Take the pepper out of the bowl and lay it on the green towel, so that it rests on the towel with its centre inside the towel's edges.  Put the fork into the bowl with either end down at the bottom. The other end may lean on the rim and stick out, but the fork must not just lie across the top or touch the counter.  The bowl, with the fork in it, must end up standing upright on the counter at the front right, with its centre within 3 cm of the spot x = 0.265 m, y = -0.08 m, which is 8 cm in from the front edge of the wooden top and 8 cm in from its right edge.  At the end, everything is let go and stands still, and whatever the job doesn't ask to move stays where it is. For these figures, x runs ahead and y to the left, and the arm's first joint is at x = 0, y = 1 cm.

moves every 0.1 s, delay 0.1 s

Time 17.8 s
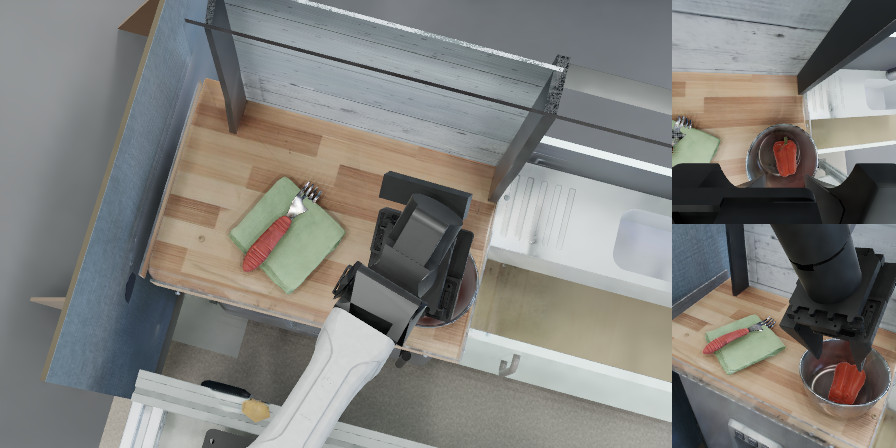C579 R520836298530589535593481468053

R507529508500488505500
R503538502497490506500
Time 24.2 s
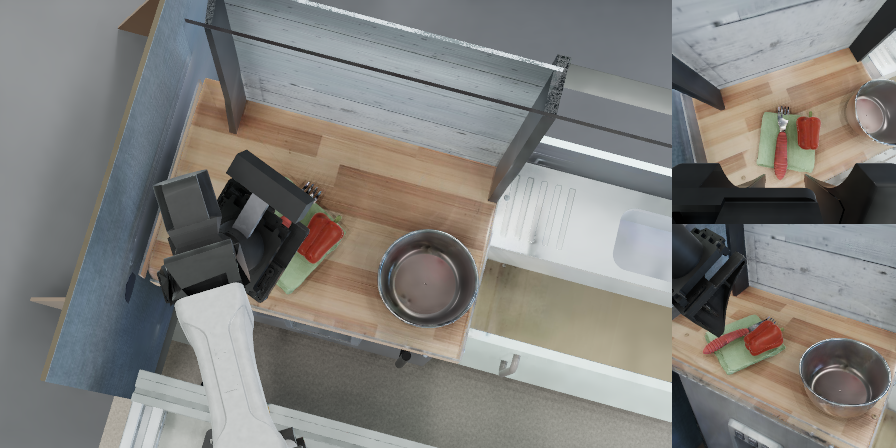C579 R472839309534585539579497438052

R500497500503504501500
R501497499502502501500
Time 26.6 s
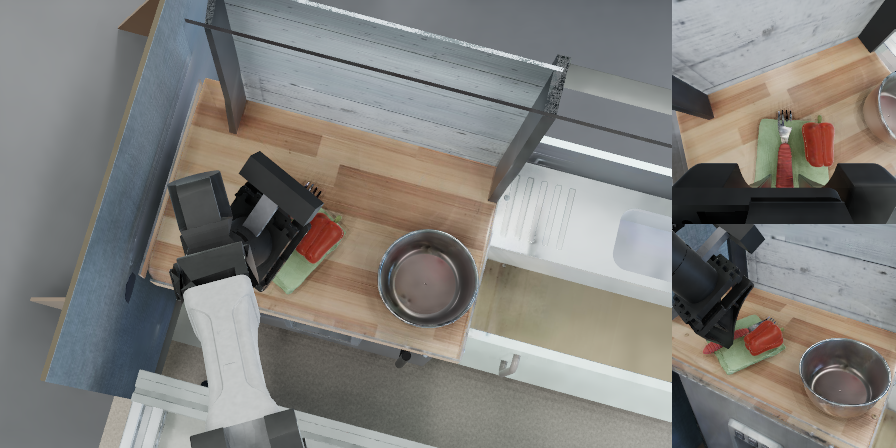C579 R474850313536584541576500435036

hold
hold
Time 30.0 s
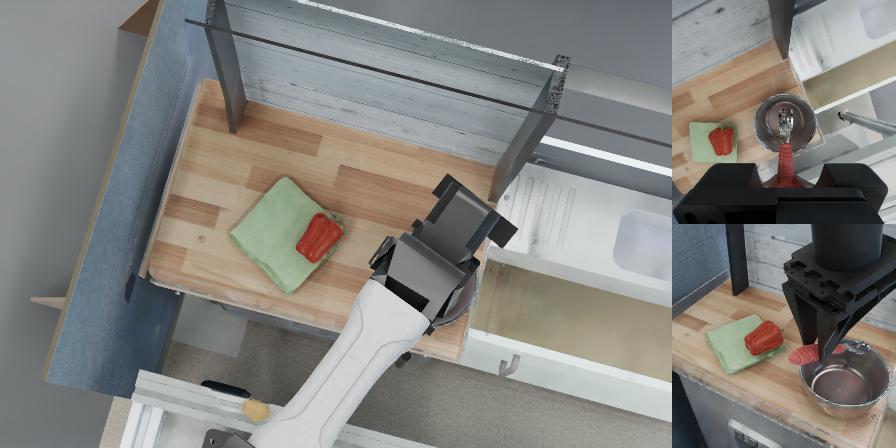C579 R513826290512598514576500436020

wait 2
R499509499497500502490
R499519497493500505490
R501531499489500508490
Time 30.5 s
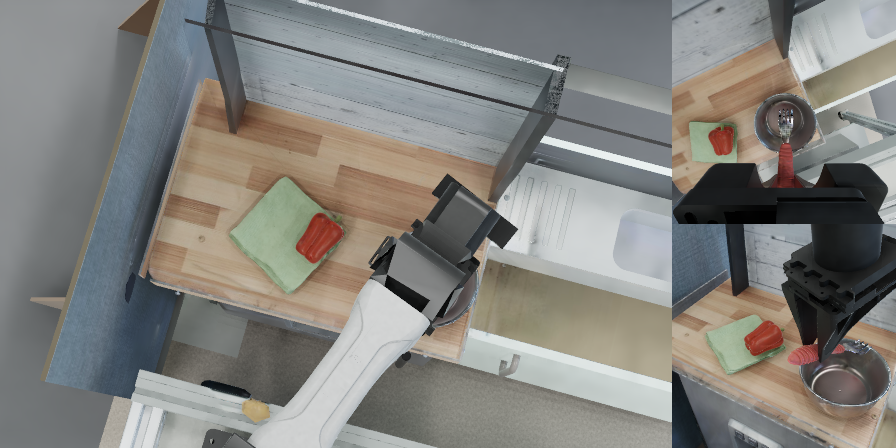C579 R513826290511599513577500436020

R502540501486500511490
R504536505490500508490
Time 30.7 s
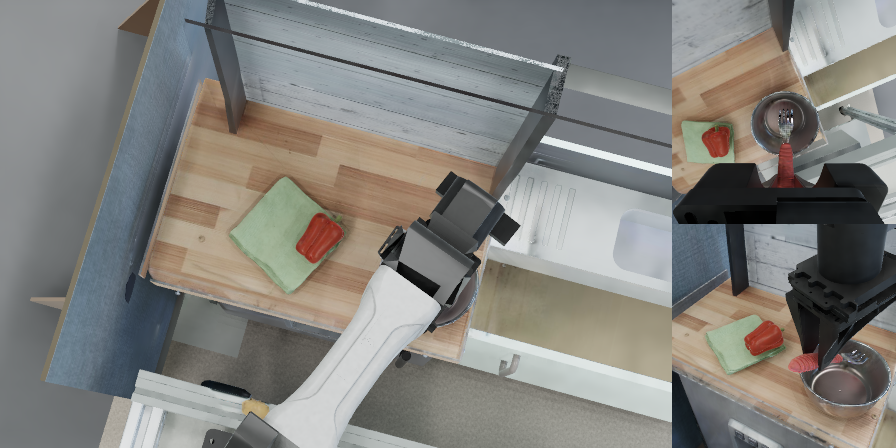C579 R513831290506600507576500436020

R506528508495500504490
R505515506
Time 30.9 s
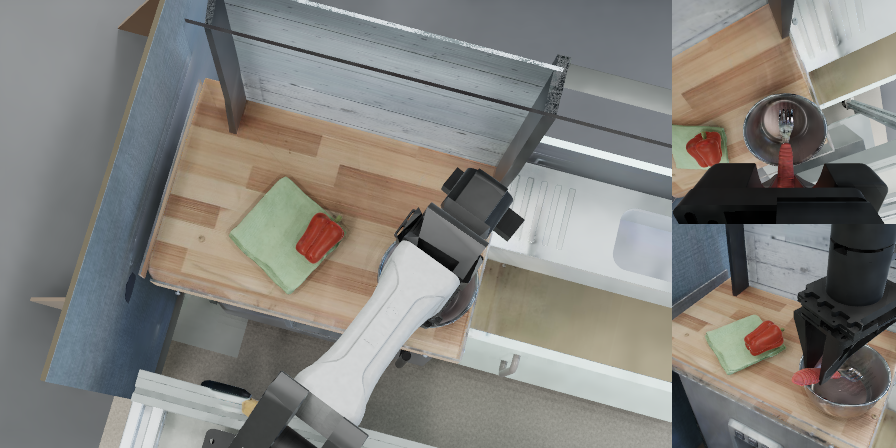C579 R514837291502600501576499436020

R502509502
R501506500
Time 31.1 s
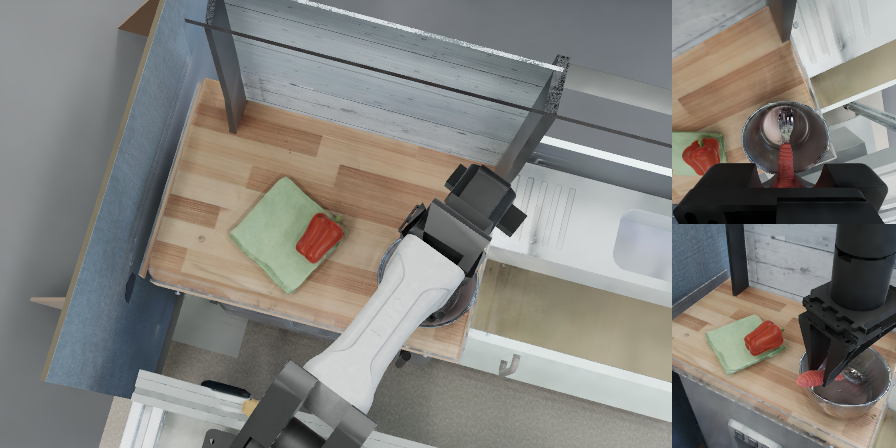C579 R515838292501600501576499436020

R501506500
R501506500
R500506500
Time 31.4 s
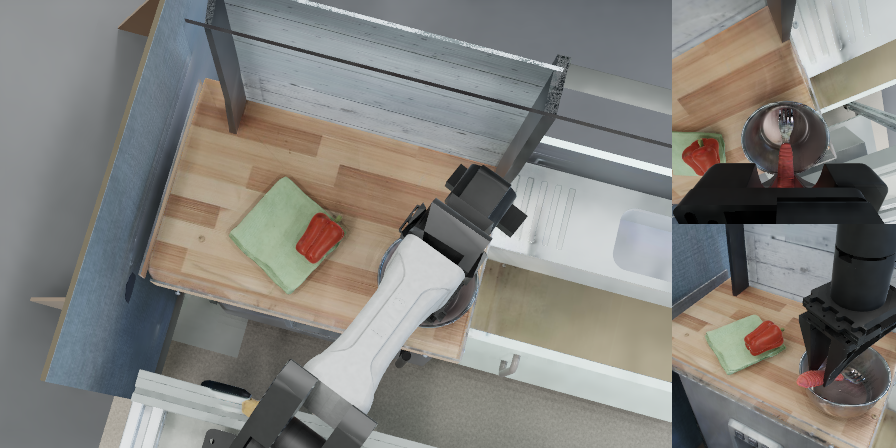C579 R515838292502600501576499435020

R499505499
R499503498
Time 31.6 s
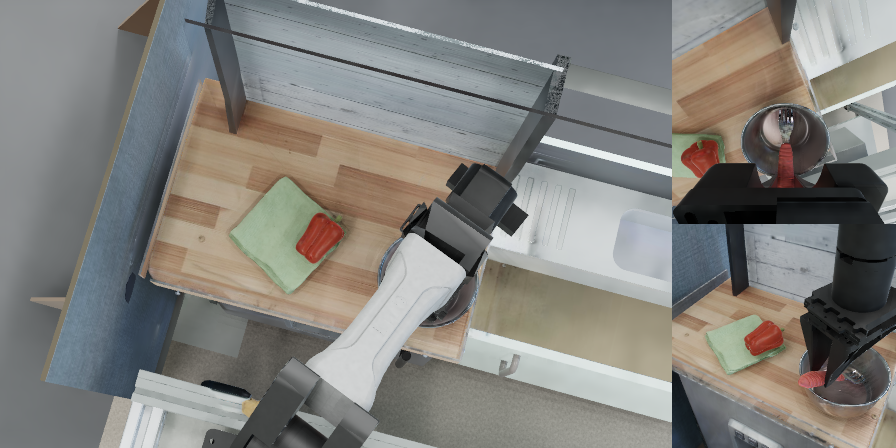C579 R515839293502600501576499435020

R499503498
R499502498
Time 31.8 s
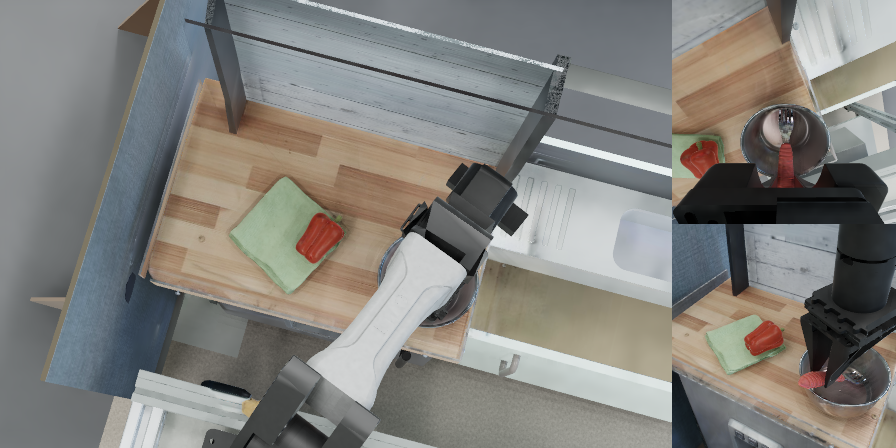C579 R515839293501600501576499435020

R499502498
R498502498
R498502498
R498501498
R499501498
hold
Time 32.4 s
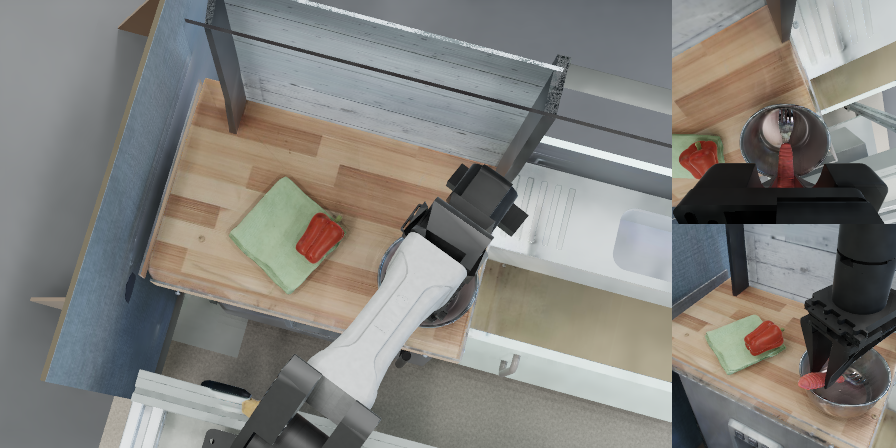C579 R515840293501600501576499435020

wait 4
R501500502500500500523
R502499503500500500523
R503490504500500500521
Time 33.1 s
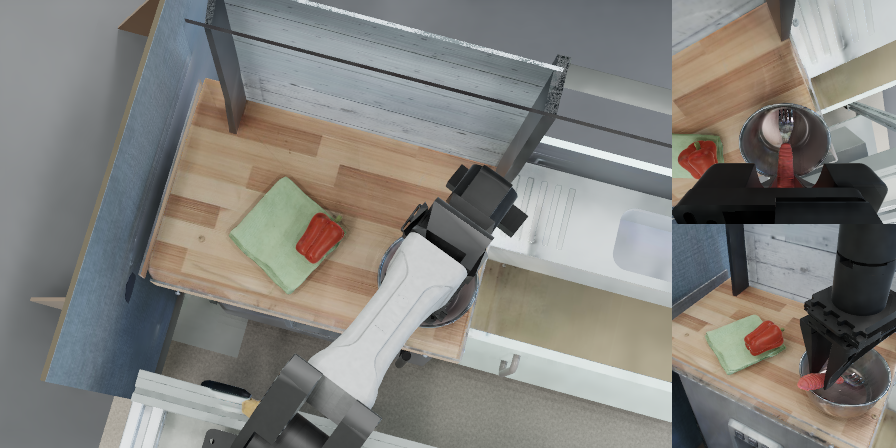C579 R515840292501600500576499435031

R504480506
R506462509507500494500
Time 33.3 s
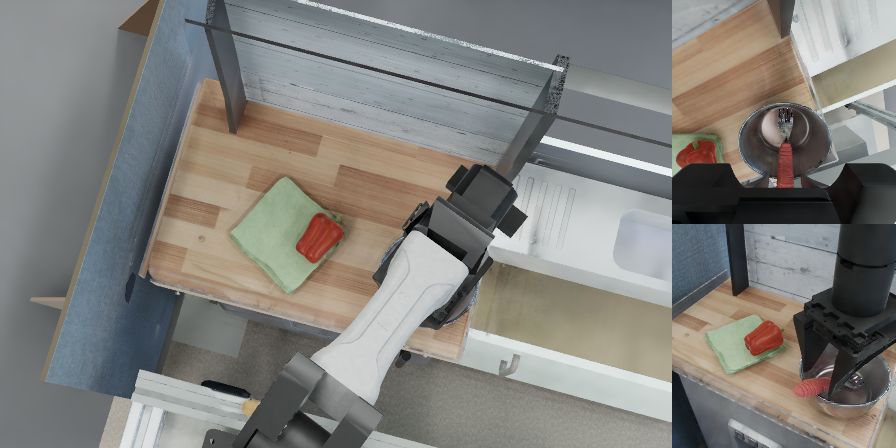C579 R515840292500600498576499435043

R508449512514500489500
R504449506515500488500
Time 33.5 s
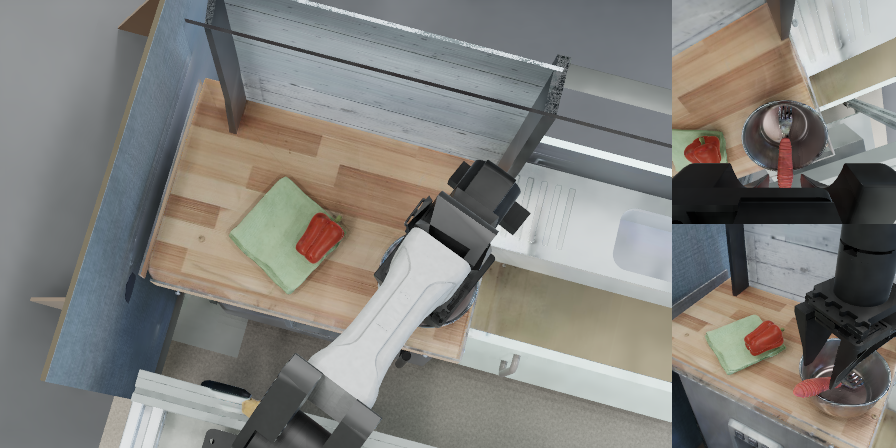C579 R515836292500600499576499435042

R502452503514500488500
R502468503510500492500
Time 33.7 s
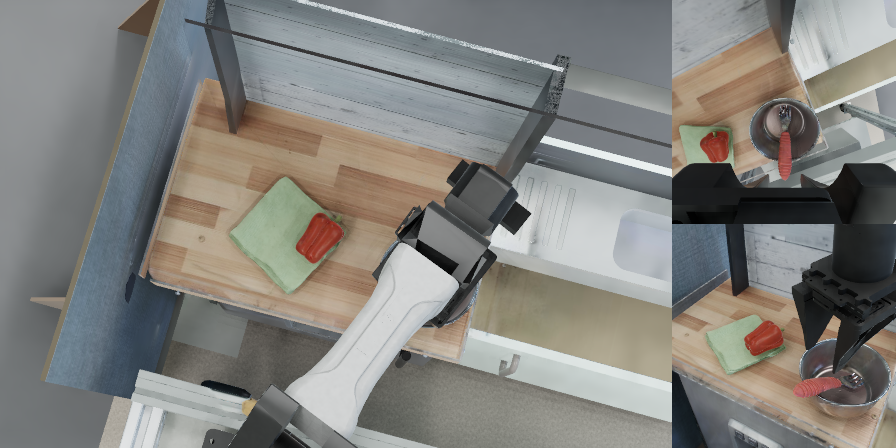C579 R515829292506600506576500435042

R502481503506500495500
R503487504504500496500
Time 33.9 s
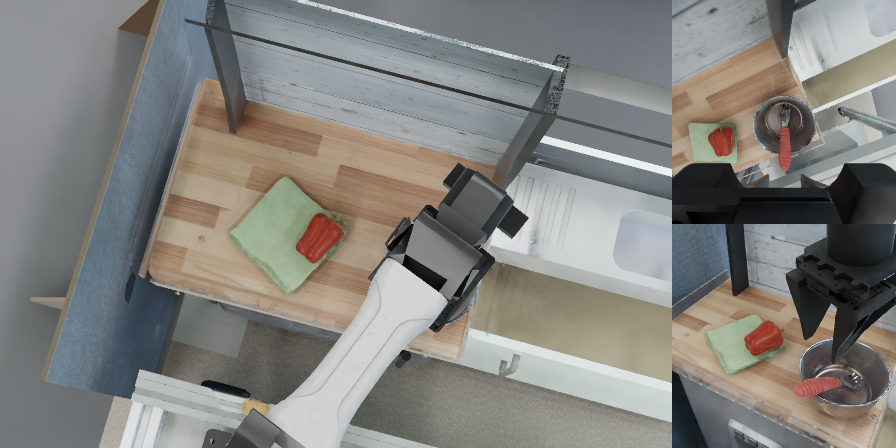C579 R515826292508599509576500435042

R503487504504500496500
R503487504504500497500
R503487504504500496500
R502488504503500497500
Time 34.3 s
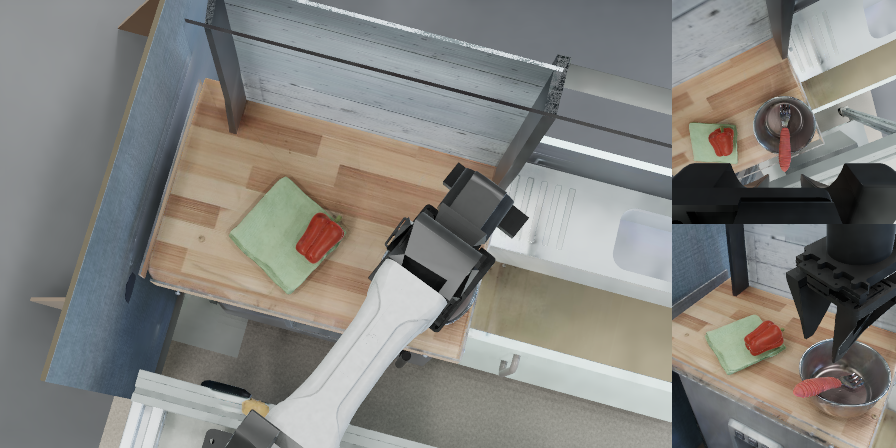C579 R515825292508599510576500435042

R502491503503500497500
R501496502
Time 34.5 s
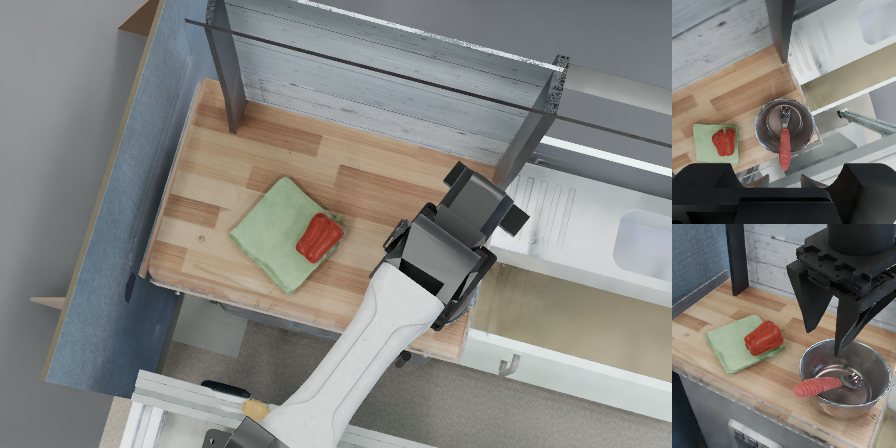C579 R515823292510599512576500435042

hold
hold
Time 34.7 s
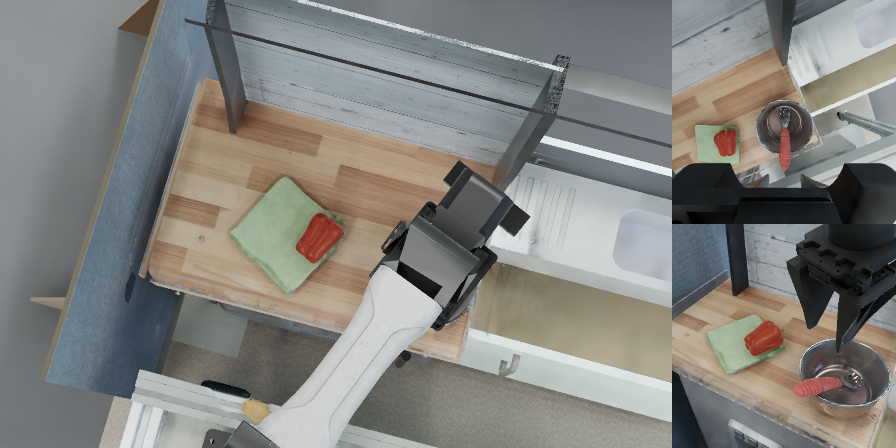C579 R515822293511599513576500435042

hold
hold
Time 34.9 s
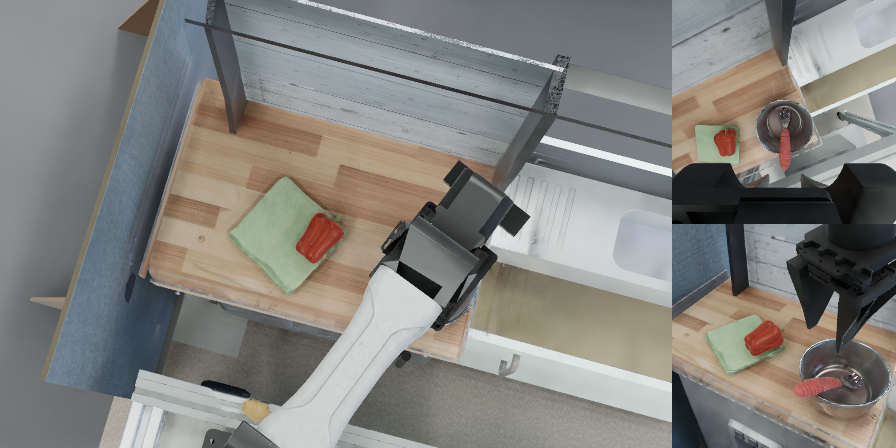C579 R515822293511599513576500435042

hold
hold
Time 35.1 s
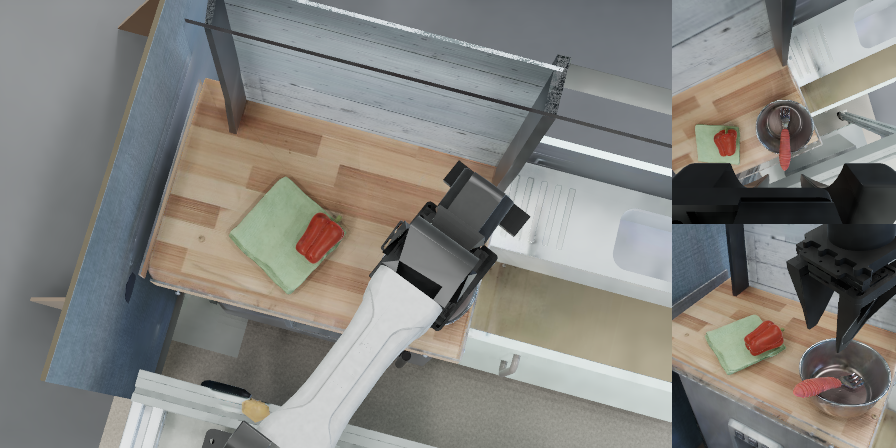C579 R515822293511599513576500435042

hold
hold
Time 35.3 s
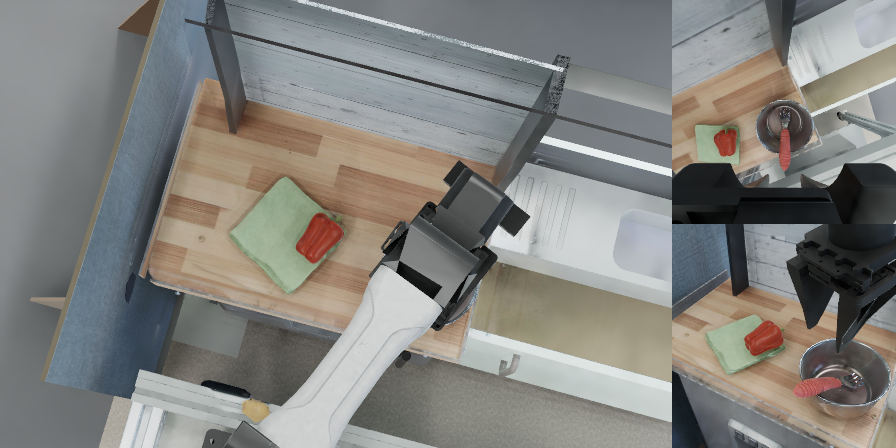C579 R515822293511599513576500435042

hold
hold
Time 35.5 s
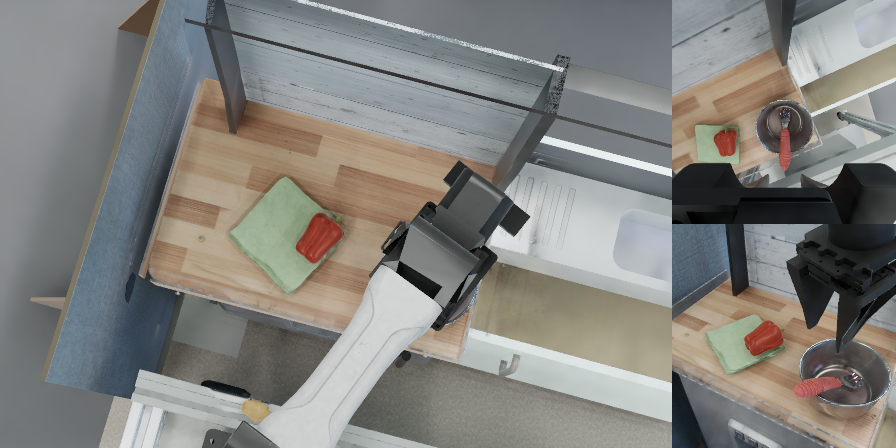C579 R515822293511599513576500435042

hold
hold
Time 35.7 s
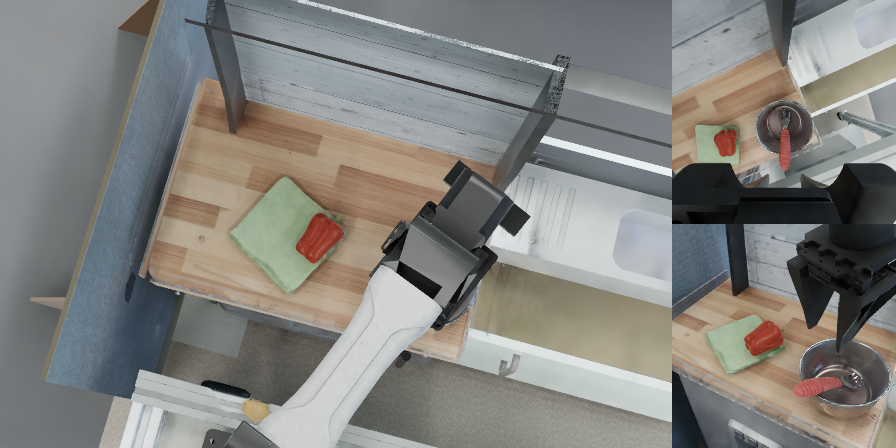C579 R515822293511599513576500435042

hold
hold
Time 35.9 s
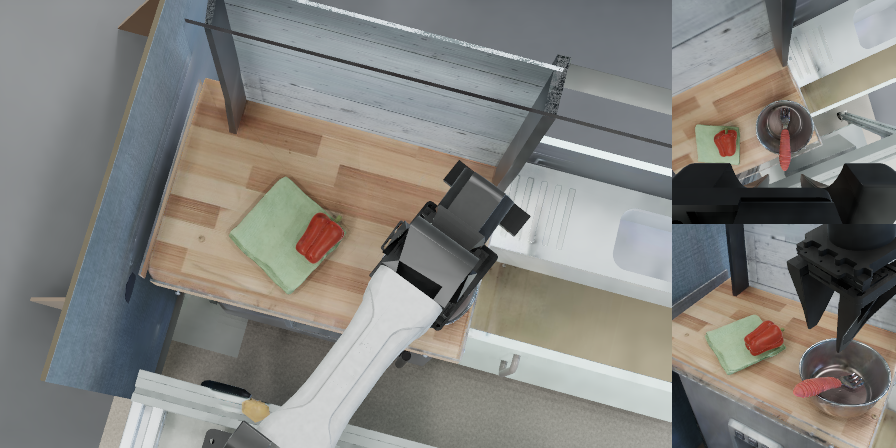C579 R515822293511599513576500435042

done
